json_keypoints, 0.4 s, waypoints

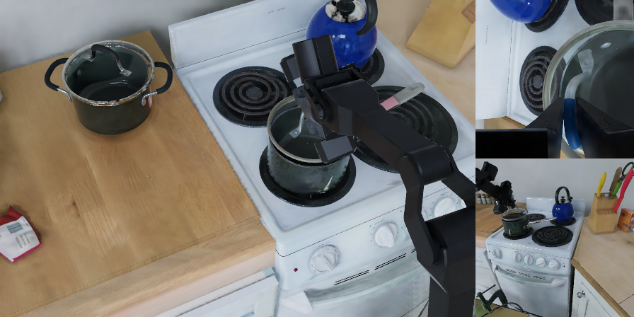R 517 -87 157, 65 -31 -70, -75 -9 -66, 7. Camera -108 353 918, 58 -27 -77, -43 -90 0
{"arm": {"points": [438.9, -49.8, 241.2, 526.8, -85.5, 166.4, 506.4, -87.8, 148.5]}}

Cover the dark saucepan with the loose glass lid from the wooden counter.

{"arm": {"points": [436.4, -52.2, 229.3, 522.7, -88.3, 153.5, 507.9, -90.1, 140.2]}}
